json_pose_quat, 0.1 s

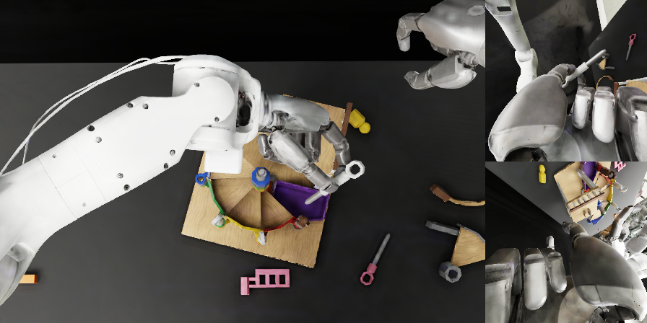R 556 -196 317, 0 20 -98, -99 -12 -2, 32, tips -50 -73 197, -46 -114 196, -26 -77 96, -8 -80 90, 10 -86 79. L 381 -91 314, -77 -53 -35, 60 -41 -68, 11, tips -43 85 190, -42 104 190, -25 79 99, -6 81 93, 14 87 84. Camera 260 33 1030, 20 0 -98, 2 -100 0
{"right": {"position": [0.556, -0.196, 0.317], "rotation": [0.073, -0.746, 0.658, 0.068], "gripper": 0.032, "thumb": [-0.050, -0.073, 0.197], "index": [-0.046, -0.114, 0.196], "middle": [-0.026, -0.077, 0.096], "ring": [-0.008, -0.080, 0.090], "little": [0.010, -0.086, 0.079]}, "left": {"position": [0.381, -0.091, 0.314], "rotation": [0.061, -0.622, -0.538, 0.566], "gripper": 0.011, "thumb": [-0.043, 0.085, 0.190], "index": [-0.042, 0.104, 0.190], "middle": [-0.025, 0.079, 0.099], "ring": [-0.006, 0.081, 0.093], "little": [0.014, 0.087, 0.084]}}

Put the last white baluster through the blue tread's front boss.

{"right": {"position": [0.578, -0.248, 0.268], "rotation": [0.091, -0.699, 0.704, 0.087], "gripper": 0.035, "thumb": [-0.050, -0.074, 0.197], "index": [-0.046, -0.113, 0.196]}, "left": {"rotation": [0.061, -0.623, -0.538, 0.565], "gripper": 0.000}}
